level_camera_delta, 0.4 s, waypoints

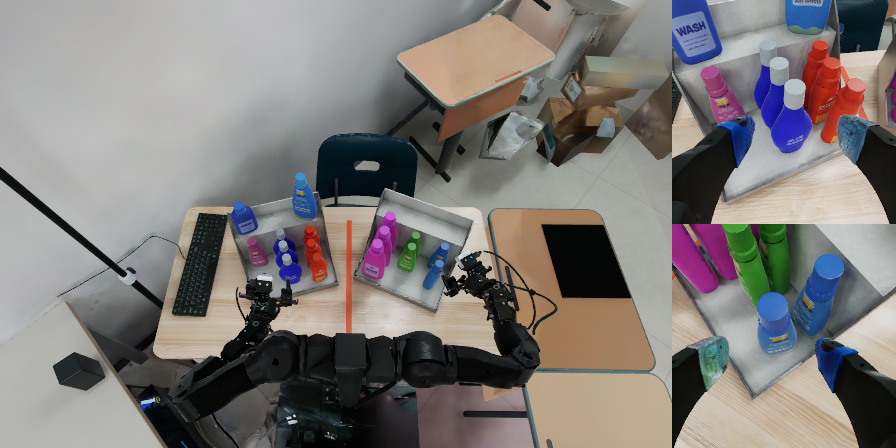R 338 1124 490, -37 64 67, 87 -1 49, 59. L -195 1071 450, 12 35 93, 99 1 -13, 60. Camera 1345, -1 86 51, 100 2 0

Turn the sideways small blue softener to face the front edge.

R480537534499499501501 L500500500500500500501
